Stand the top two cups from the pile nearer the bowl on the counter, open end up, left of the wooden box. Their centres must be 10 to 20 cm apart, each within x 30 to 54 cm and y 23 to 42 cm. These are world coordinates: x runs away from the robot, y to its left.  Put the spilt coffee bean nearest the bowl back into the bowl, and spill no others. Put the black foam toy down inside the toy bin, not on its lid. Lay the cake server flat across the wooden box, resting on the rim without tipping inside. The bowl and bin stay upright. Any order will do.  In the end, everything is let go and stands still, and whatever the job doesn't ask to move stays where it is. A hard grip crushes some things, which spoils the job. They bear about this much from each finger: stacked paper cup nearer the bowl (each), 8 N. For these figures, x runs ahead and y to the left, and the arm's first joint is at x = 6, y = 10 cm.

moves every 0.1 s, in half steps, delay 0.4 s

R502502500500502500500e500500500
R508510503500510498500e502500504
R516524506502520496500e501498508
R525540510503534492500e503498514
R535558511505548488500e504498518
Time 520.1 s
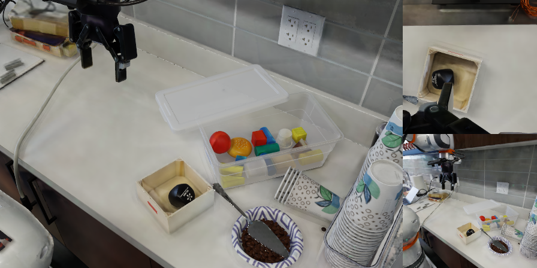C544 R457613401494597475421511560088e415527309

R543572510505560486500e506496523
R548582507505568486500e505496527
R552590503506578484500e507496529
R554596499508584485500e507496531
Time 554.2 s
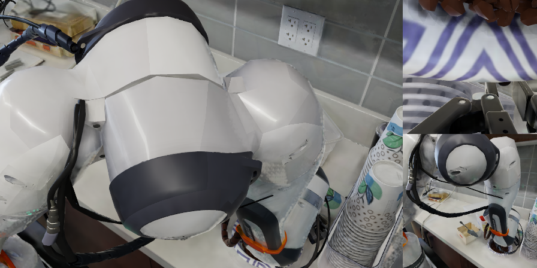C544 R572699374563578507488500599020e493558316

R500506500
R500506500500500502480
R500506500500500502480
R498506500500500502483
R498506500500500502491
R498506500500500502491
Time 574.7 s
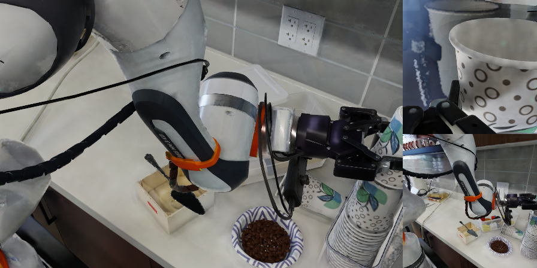C544 R583612355594488469531500595075e457531326

R458504534481502506500
R415504566462504514500
R378506595446504521500
R355496604434504520500
R352492592426502519500
R362492575420502520500
R373496564417504522500
R382498559417504522500
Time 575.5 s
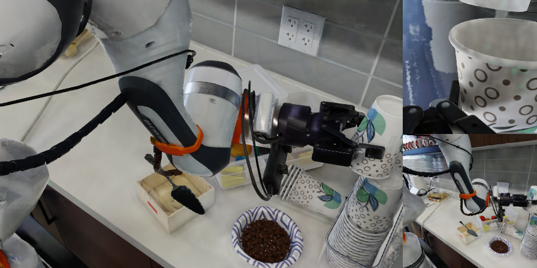C544 R574615365595493469532515594075e455531329

R388502559417504522500
R389506562417504524500
R391510562417504524500
R391514564417504526500
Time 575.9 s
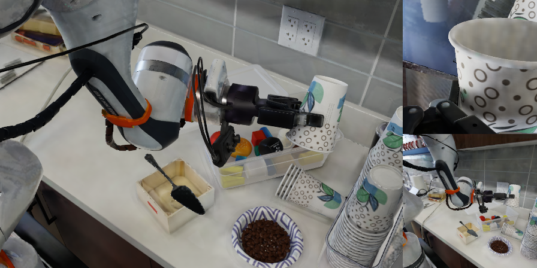C544 R554617380596496471527551582075e445529335

R393522564419504528500e546516523
R397526564421506530500e561524530
R399530563420508532500
R402532561420508534500
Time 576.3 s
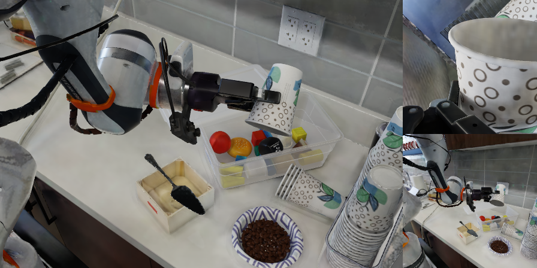C544 R538619391596497471519581556075e442529338

R404540557422508537500
R404544553422508539500
R405548547422510539500
R403550545422510539500
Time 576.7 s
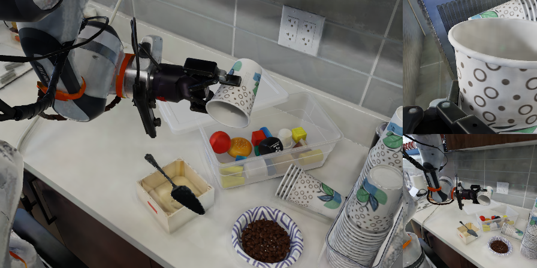C544 R520622401596500472506597522075e447531342

R404552541422510539500e545564591
R402554539422508539500e533568594
R402554533422508539500
R401552530422508539500
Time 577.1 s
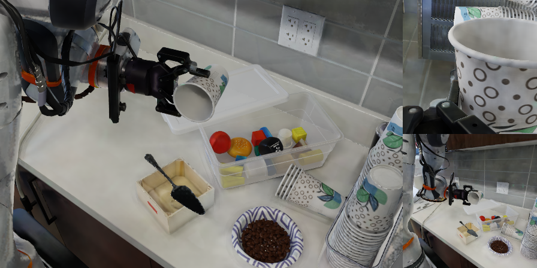C544 R505627409595507469488598486075e455536350

R401554525424508539500
R401558523424510541500
R400560520422510541500
R400560520422510541500e484594597
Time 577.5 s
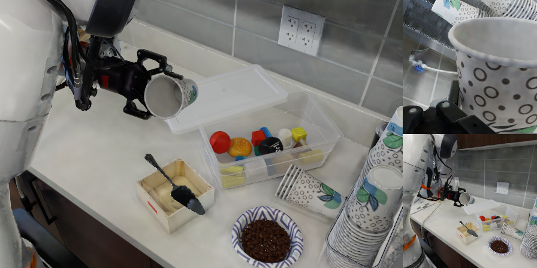C544 R489635414592514464470583453075e459544361

R400562520422508539500e475598596
R402560521424508537500
R414568518433506532500
R426578515439506526500
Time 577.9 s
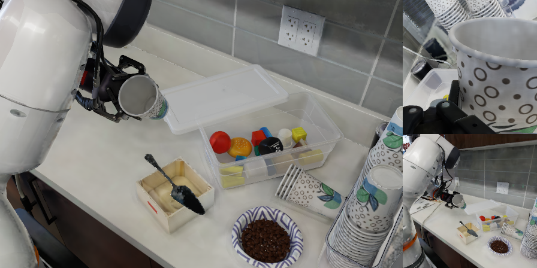C544 R471644418587520456452550428075e459556374

R451598509452506517500
R468612503463506510500
R486624499474506503500
R496630498482504500500e469602547
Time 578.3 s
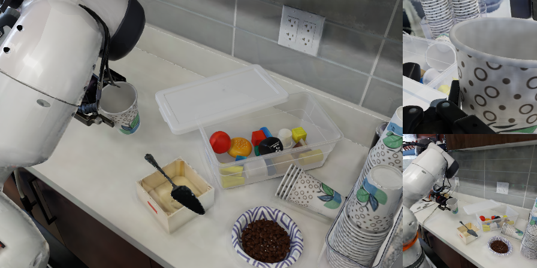C544 R459653421583522450446520418075e456566384

R502612502486502497500e468582537
R506590505490498495500
R505562509493496493500
R505546511495494493500
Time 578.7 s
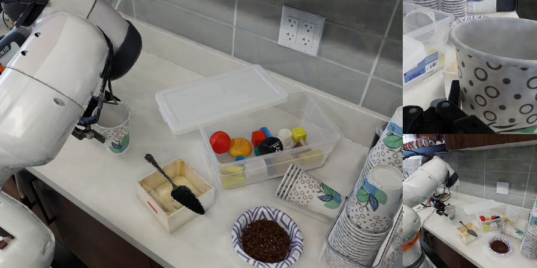C544 R453669421580521444442503418075e453580392

R505528509497494494500
R507516507496494496500
R508508505496494496500
R508508503494494495500
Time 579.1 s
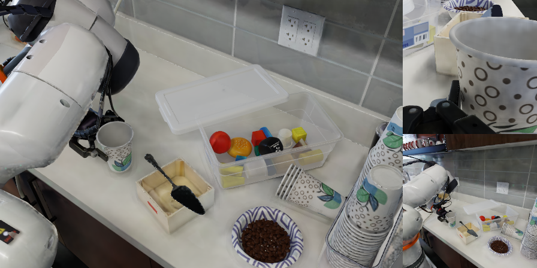C544 R452683421579520442441500420075e451589396

R508506503494494495500
R508506501494494495500
R508506501494494495500
R506504501496496496500
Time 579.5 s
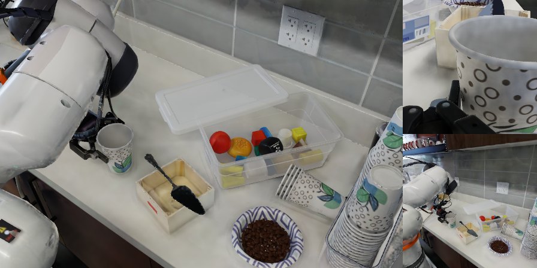C544 R452685421579520442441501420075e450591397

hold
R502496502
R500492502
R500492500
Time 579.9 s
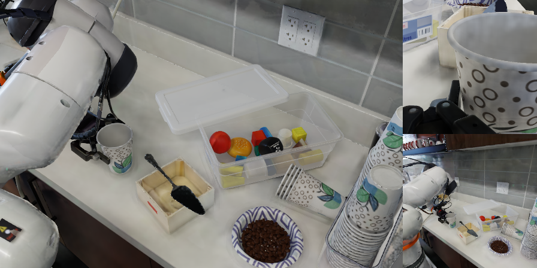C544 R453686421580519443442500418075e449592397

R500492500
R500494498
R500496498
hold
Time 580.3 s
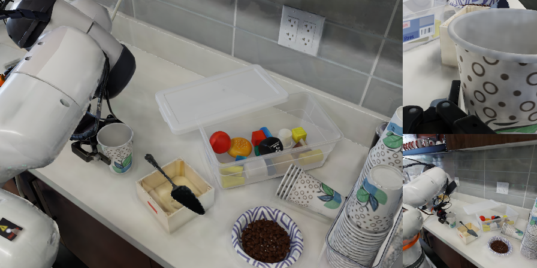C544 R453686422581518444443500418075e449593397

hold
R498498498500500502512
R498498498500500502512
R498498498500500500511
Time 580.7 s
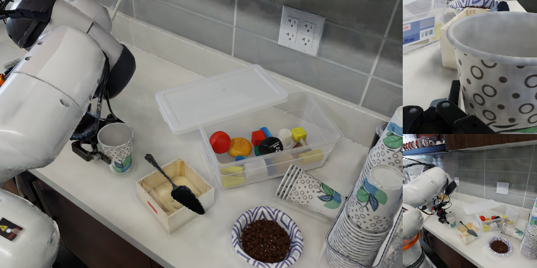C544 R453686422581517444443501418075e449593397

hold
hold
hold
hold
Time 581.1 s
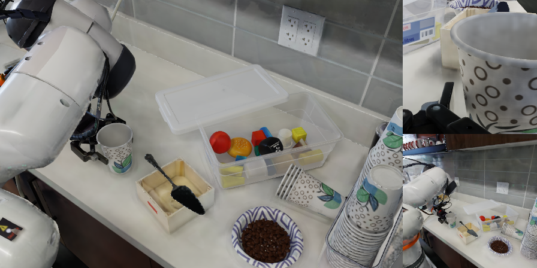C544 R453686422581517444443500418087e448593397

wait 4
R470494519
R440486542
R418470558502500498500
R403460565504502496500
R421426551511502491500
R444396535517504486500
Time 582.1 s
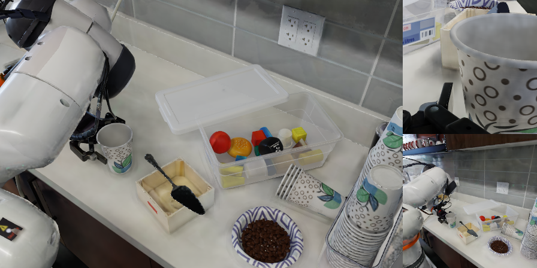C544 R452685423581517444443501418087e447592398

R478368516528504479500e474416481
R504346504537504473500e489384467
R535346491545502468500
R556354479550500465500
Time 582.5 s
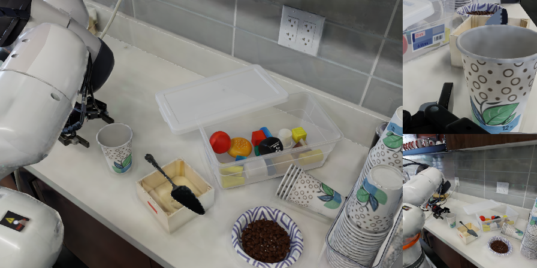C544 R439675431584516448446507416087e438589399

R590386461558500461500
R616414445562500460500
R639444435566498458500
R649458432570496459500
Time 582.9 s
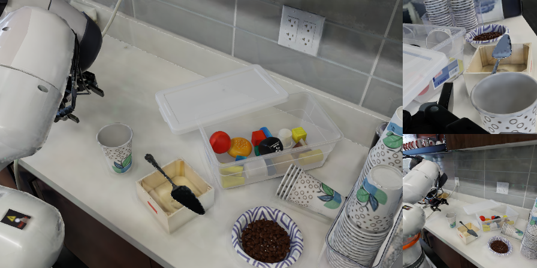C544 R439656433584515449446526420087e436579396

R653462433573494457500e530382396
R653458437573492457500e514386393
R651454440573492455500
R648452442573490455500
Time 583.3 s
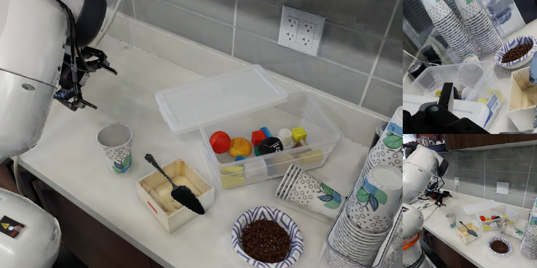C544 R453642428586512451454559433087e442563387

R642456442575492457500
R639460439575492457500
R635466439576492459500
R631472438576492461500
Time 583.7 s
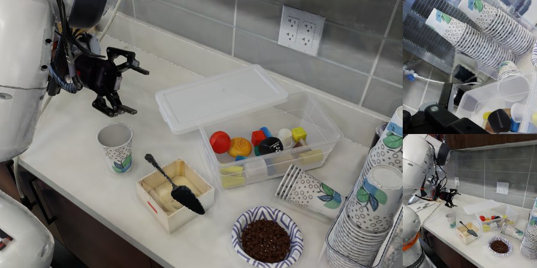C544 R475637419588508454471586458087e447550375

R625478438576492463500
R619484437576492463500
R613490437578492465500
R609496438578492467500
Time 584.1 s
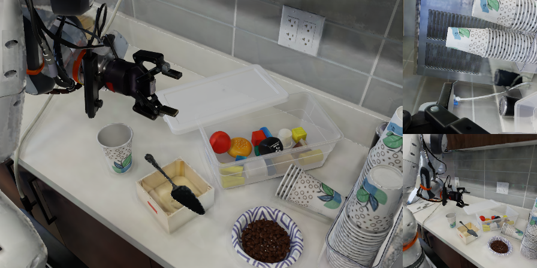C544 R495631410590504456492599492087e447540363

R605502436579490470500
R603504436579490470500
R599510433579490472500
R595514433579492474500
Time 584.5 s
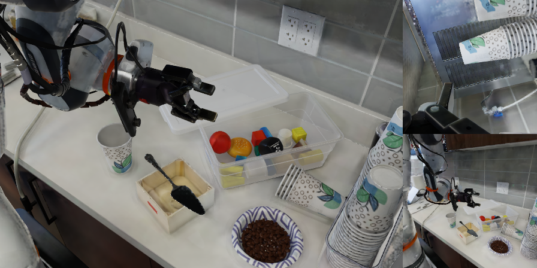C544 R514629399591502458512595529087e447535354

R591518433581492474500
R591520433581490474500
R591522433581490474500
R591522433579490476500
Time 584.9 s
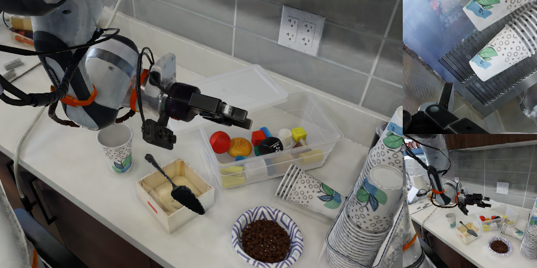C544 R529631388591502460525574562087e446532347

R591526437572492479500
R592526441566492482500
R594530447552492487500
R597536449541492490500
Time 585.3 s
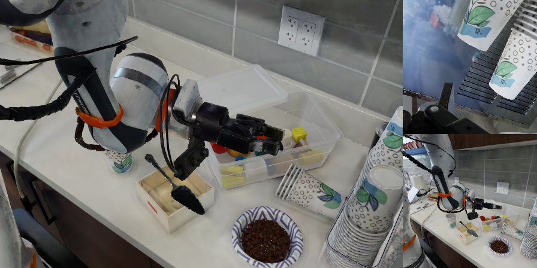C544 R543633376593504463533540586087e448531342

R571534471526492497500
R547530493518494500500
R527524515510494501500
R516516526508494503500
